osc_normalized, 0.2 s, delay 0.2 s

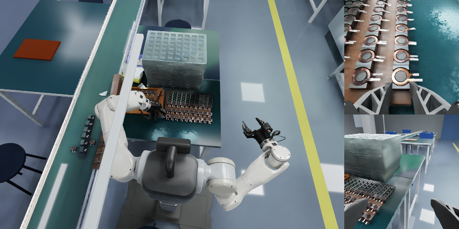R 355 -410 259, 90 35 -26, 36 -93 -1, 82. L 474 86 28, -1 -71 -71, -100 1 0, 21. Camera -195 -9 1243, 49 3 -87, 9 -100 2

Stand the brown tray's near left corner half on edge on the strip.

[0.000, 0.000, 0.000, 0.000, 0.000, 0.000, -1.00, -0.020, 0.042, 0.172, 0.043, 0.017, 0.016, 0.77]
